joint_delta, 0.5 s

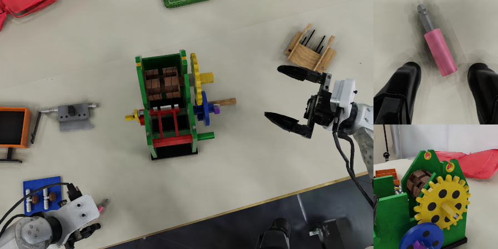R joints -19 -60 -6 4 66 6 58, 317 -174 207, 55 83 11, 83 -55 -1, 80. L joints -11 79 -14 -8 -21 16 -62, 219 216 15, 10 -47 -88, -97 -22 0, 30. Camera 149 32 835, 24 -7 -97, -27 -96 0

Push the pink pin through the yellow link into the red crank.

R500500500500500500500501 L634507620369365693684501
